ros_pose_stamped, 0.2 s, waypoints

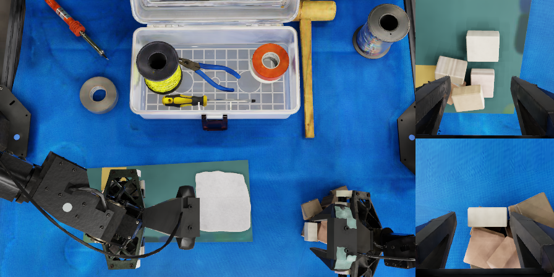R -181 -187 52, 4 57 -82, 100 -5 1, 45. L -157 144 76, 1 4 -100, -100 -4 -1, 47. Camera -159 6 785, 20 1 -98, 1 -100 -1
right_pose: {position: {x: -0.1812, y: -0.1865, z: 0.0525}, orientation: {x: -0.692, y: -0.657, z: -0.218, w: 0.203}}
right_gripper: {position: 0.0448}
left_pose: {position: {x: -0.1567, y: 0.1437, z: 0.0759}, orientation: {x: -0.721, y: 0.693, z: 0.008, w: 0.018}}
left_gripper: {position: 0.0467}

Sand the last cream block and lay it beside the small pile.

right_pose: {position: {x: -0.1801, y: -0.1878, z: 0.0517}, orientation: {x: -0.693, y: -0.657, z: -0.218, w: 0.200}}
right_gripper: {position: 0.0442}
left_pose: {position: {x: -0.1586, y: 0.1390, z: 0.0819}, orientation: {x: -0.719, y: 0.695, z: 0.005, w: 0.007}}
left_gripper: {position: 0.0474}
